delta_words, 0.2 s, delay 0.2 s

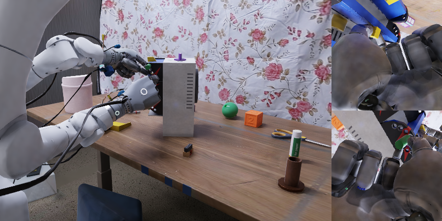R -60 196 963, 12 22 97, -97 25 7, 17, tips -54 -155 227, -53 -178 227, -25 -142 131, -7 -151 124, 12 -154 121. L -54 178 1067, 72 69 4, -5 -1 100, 8, tips -49 156 223, -50 173 224, -20 145 129, -1 149 123, 18 154 119. Camera 394, 0 28 96, 100 0 0

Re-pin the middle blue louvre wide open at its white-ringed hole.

R right 2 down 4 away 1 tipnear 1 ccw 2 close 17t502496498i501502499 L right 2 up 2 near 2 tipaway 0 close 8t500500500i500500500
